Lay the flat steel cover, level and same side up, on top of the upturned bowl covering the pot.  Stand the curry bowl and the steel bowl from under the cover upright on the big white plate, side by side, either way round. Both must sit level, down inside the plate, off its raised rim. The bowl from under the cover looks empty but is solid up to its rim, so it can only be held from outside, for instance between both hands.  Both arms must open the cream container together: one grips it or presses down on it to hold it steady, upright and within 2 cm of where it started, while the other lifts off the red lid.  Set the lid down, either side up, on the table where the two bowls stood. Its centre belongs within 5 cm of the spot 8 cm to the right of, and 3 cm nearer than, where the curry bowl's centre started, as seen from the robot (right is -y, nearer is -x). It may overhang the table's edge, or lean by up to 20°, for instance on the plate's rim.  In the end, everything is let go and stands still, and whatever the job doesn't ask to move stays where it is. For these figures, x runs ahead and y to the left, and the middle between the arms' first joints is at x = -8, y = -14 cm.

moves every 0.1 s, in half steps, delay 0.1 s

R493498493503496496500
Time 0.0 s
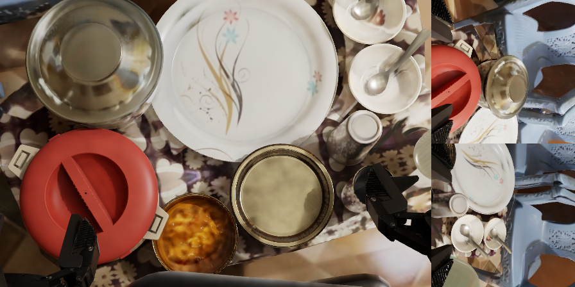C577 R558692293478557579596499527083e592623165 L447693275501556583600499499082e450624143

R486496485506490491500
R472496473507484485491e563468509
R466496463509480481491e577464514
R451492453512472478483
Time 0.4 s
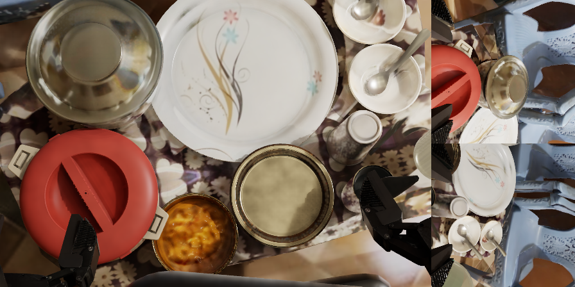C577 R555691290477554581593489534080e597619165 L447693275501556583600499499082e450624143

R447492446513470474486
R445492444513470474482
R443488443515468474487
R445488446515468474483
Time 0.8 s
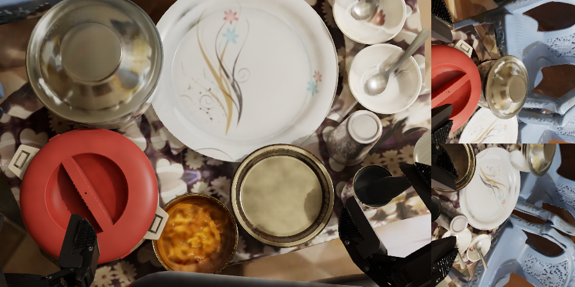C577 R546688281470551581580467550061e608613167 L447693275501556583600499499082e450624143

R447490446513468474488
R453496453513470472483
R459502456515470472488
R466514463515470474484
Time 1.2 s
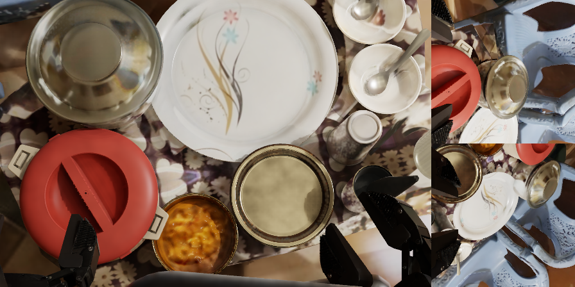C577 R537687271463549579557445561044e614609170 L447693275501556583600499499082e450624143

R475526467515468472489
R484534475515468470492
R490542478513470470500
R498552486515470472500
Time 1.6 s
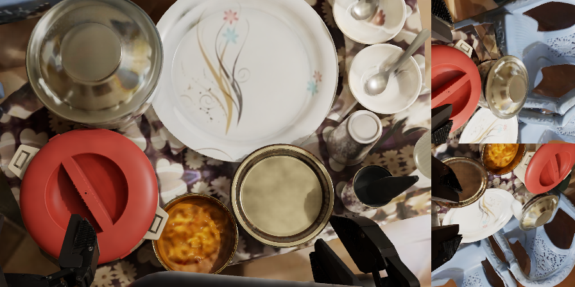C577 R533691266455548575530429563031e618611175 L447693275501556583600499499082e450624143

R506560491515468472500
R514568498515468470500
R516570501515468470500
R518572501515470470500
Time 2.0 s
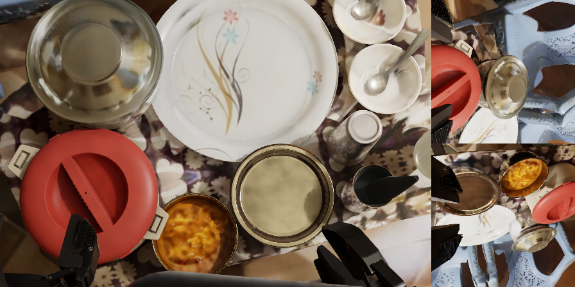C577 R534702265449550570501419558031e621615182 L447693275501556583600499499082e450624143

R520572502515470470500
R516564501513474474500
R516556503512476478500
R510540502509482483500
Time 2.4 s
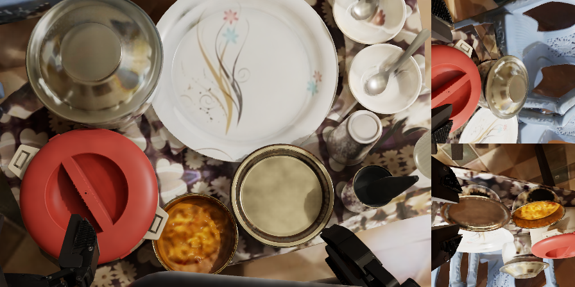C577 R538716265445553565472415545031e622620189 L447693275501556583600499499082e450624143

R510530502506488489500
R502516498503494494500
R502508498
hold
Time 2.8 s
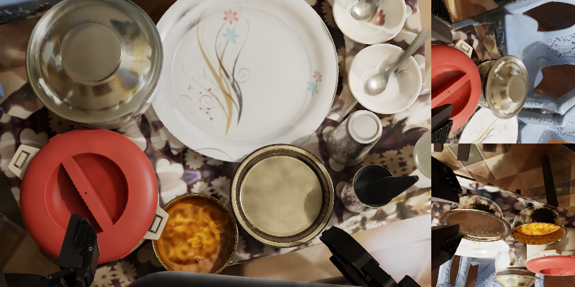C577 R539720266444554563465416541031e622622192 L447693275501556583600499499082e450624143

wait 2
R488512512
R475524524
R473524526
R480522523
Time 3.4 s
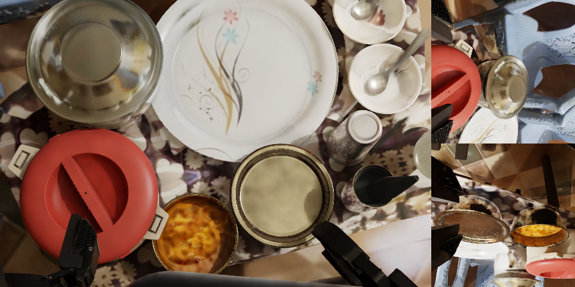C577 R536723268444554563465416541031e620626192 L447693275501556583600499499082e450624143

R488512510500500500470
R495504503500500500470
R498502498498500500478
R500502498498500500492
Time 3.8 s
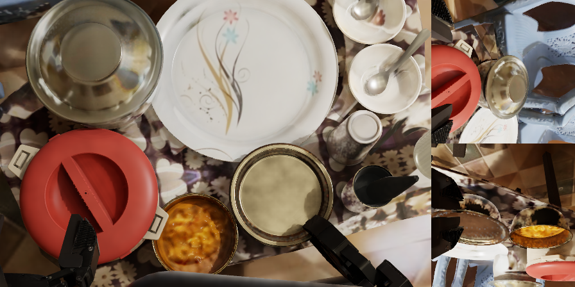C577 R534725271444554563465416541009e618629193 L447693275501556583600499499082e450624143

R500502498498500500492
R500502498500500500492
R498484502
R496468501
R493452505
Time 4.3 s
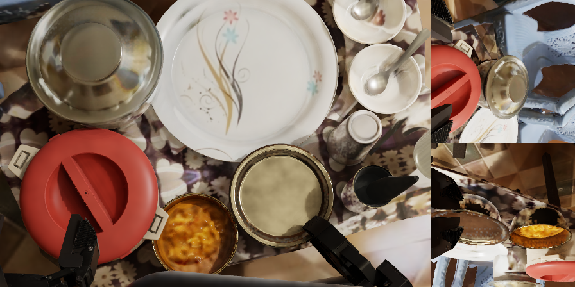C577 R534723270445554563465416541009e618628193 L447693275501556583600499499082e450624143

R493450507
R495468505
R497486504
hold
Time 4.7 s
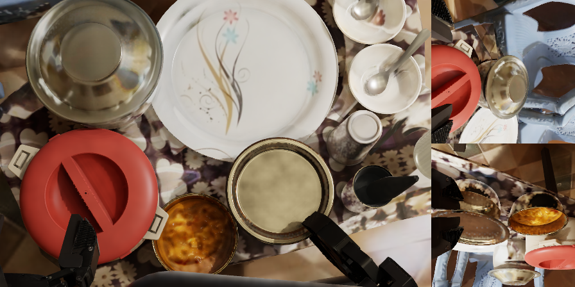C577 R533716271444554563465416541009e621625193 L447693275501556583600499499082e450624143

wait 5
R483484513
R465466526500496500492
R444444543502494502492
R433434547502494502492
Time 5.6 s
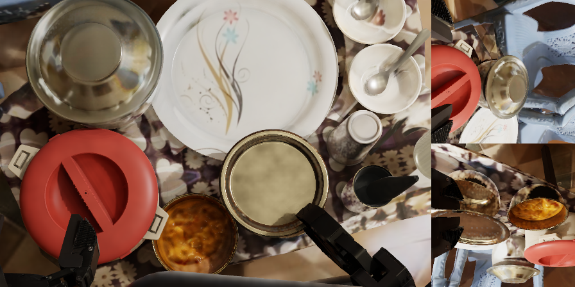C577 R528711275444555562463417541010e620627194 L447693275501556583600499499082e450624143

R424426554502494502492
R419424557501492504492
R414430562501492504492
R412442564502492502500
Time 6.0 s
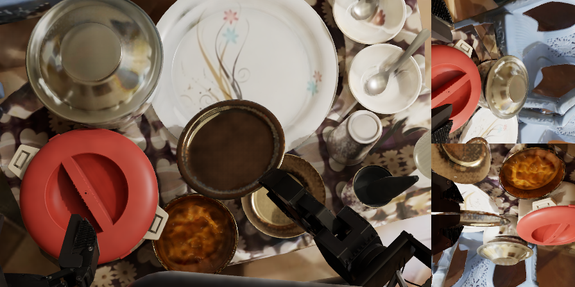C577 R515700285441555559461417540002e616633199 L447693275501556583600499499082e450624143

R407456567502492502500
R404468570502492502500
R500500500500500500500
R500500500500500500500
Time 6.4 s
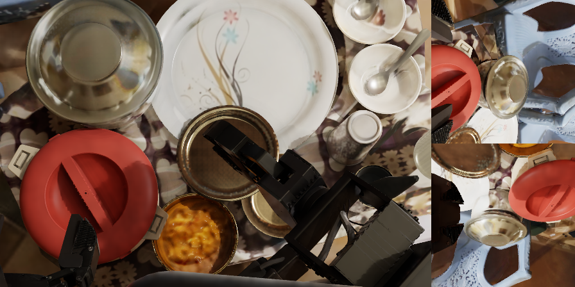C577 R500692297438554557461416537000e606644207 L447693275501556583600499499082e450624143

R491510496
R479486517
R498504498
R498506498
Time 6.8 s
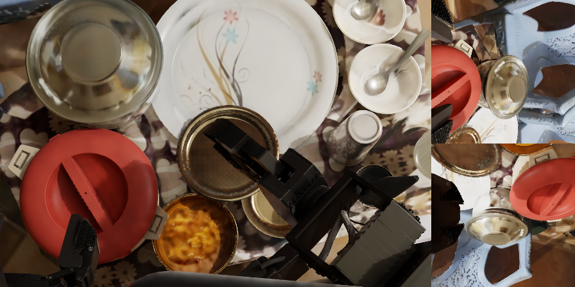C577 R500692297438554557461416537000e607644209 L447693275501556583600499499082e450624143

R498504498
R498504498
R496504497
R496504497
R498504500498492498514
R498504502496486497505
R500502512497478493505
R499500516497472493500
R500498524497466491505
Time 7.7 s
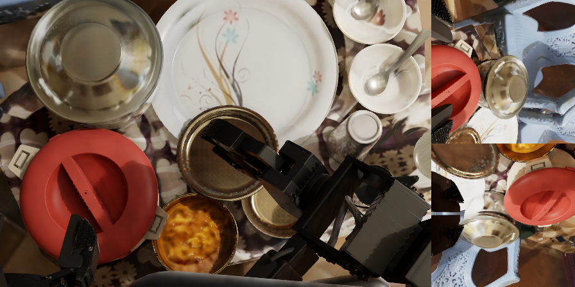C577 R498692297432558545453418534004e610642217 L447693275501556583600499499082e450624143

R501500527496460489505
R503498531496458487506
R505500531496458487505
R503502527496456489506
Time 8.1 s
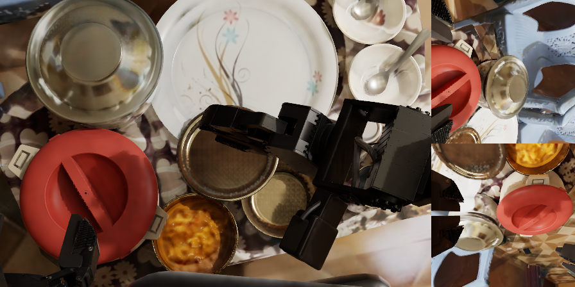C577 R498692300427564524441423523007e612640234 L447693275501556583600499499082e450624143

R504506525494456489500
R508508526494458487506
R506508523494458489500
R527538529494458497508
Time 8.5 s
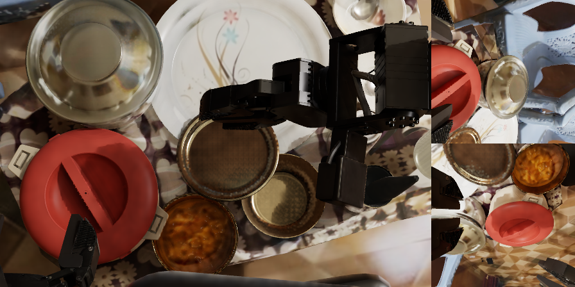C577 R498692303429570494430429503014e605635257 L447693275501556583600499499082e450624143

R550568539493458503506
R575598536489462502509
R576598530487464506506
R574592519487466506507e388438594
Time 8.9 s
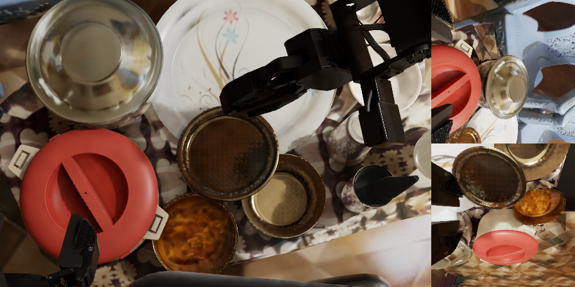C577 R507707309430566474435426487022e591629274 L447693275501556583600499499082e450624143

R578590516487464506505e345444584
R584582517489466502505e315460561
R590570520492466501500e291478532
R584540521496474497500e333484515
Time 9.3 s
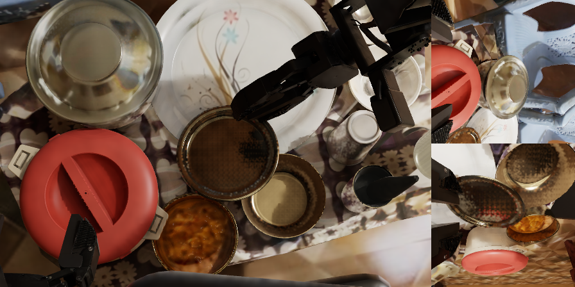C577 R510718308429560463441421484027e577625282 L447693275501556583600499499082e450624143

R573514521499478494500e385488506
R565502532504484489500e437490503
R545500530506490489500e475492504
R520502514
